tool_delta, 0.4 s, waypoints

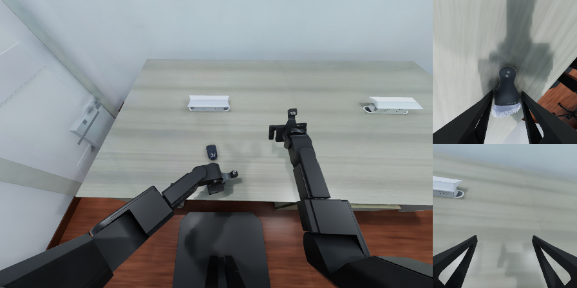R 305 507 391, 11 53 84, 99 -16 -3, 99. L -14 665 164, -1 100 0, 27 0 -96, 50. Base. Camera 679, 0 86 51, 100 0 0

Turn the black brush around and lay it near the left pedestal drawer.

L502500496500502500499 B500500500
